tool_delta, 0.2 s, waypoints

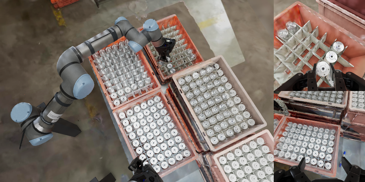R 60 845 -66, 39 85 34, 63 2 -77, 88. L 203 1150 591, 42 88 -20, -43 0 -90, 35. Camera 1265, 0 95 30, 100 0 0

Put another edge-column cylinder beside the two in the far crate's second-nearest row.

L497500506500500500465
